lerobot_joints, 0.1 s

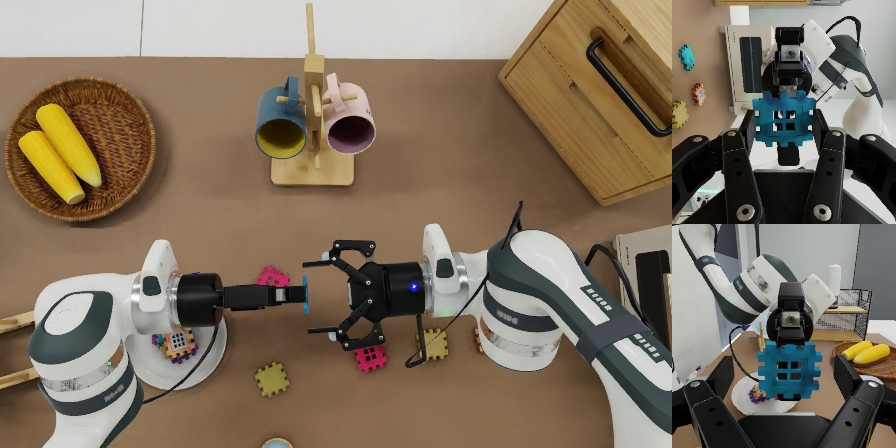R joints -8 14 28 -124 98 106 -137, 483 43 250, -7 100 0, 100 7 -1, 87. L joints 1 7 -14 -133 -99 98 50, 487 50 245, 4 -100 0, 1 0 100, 52. Camera 487 4 911, 15 -1 -99, -2 -100 1
{"right_j1.pos": -7.7, "right_j2.pos": 14.3, "right_j3.pos": 27.8, "right_j4.pos": -124.2, "right_j5.pos": 98.4, "right_j6.pos": 106.2, "right_j7.pos": -137.3, "right_grip.pos": 99, "left_j1.pos": 1.5, "left_j2.pos": 6.7, "left_j3.pos": -13.8, "left_j4.pos": -133.5, "left_j5.pos": -98.8, "left_j6.pos": 98.1, "left_j7.pos": 49.7, "left_grip.pos": 59}

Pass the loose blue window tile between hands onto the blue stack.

{"right_j1.pos": -8.1, "right_j2.pos": 14.6, "right_j3.pos": 28.2, "right_j4.pos": -124.4, "right_j5.pos": 99.4, "right_j6.pos": 107.3, "right_j7.pos": -138.7, "right_grip.pos": 100, "left_j1.pos": 1.6, "left_j2.pos": 6.0, "left_j3.pos": -13.9, "left_j4.pos": -134.3, "left_j5.pos": -99.1, "left_j6.pos": 98.8, "left_j7.pos": 50.0, "left_grip.pos": 48}
